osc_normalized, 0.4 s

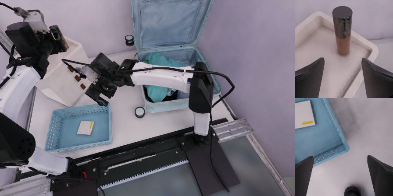R 280 105 179, 34 60 -73, 87 -50 -1, 84. L 523 258 330, 98 -8 -16, -8 -100 -2, 57. Camera -116 3 720, 51 -15 -85, -27 -96 0

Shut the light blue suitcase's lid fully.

[0.261, -0.492, 0.275, 0.076, -0.053, -0.248, -0.90, 0.000, 0.000, 0.000, 0.000, 0.000, 0.000, -0.34]
